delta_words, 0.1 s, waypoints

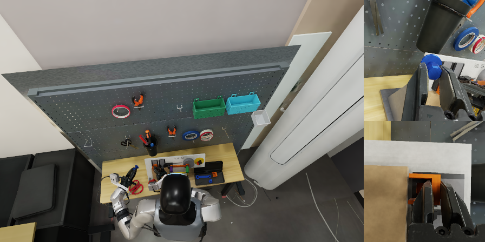R -163 1133 426, -66 30 69, -4 -93 36, 8. L -271 1074 397, 42 1 91, 86 -33 -39, 15. Camera 1328, 0 82 57, 100 0 0

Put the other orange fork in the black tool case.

R up 15 away 5 tipaway 0 close 8 L left 1 near 1 tipaway 0 close 14
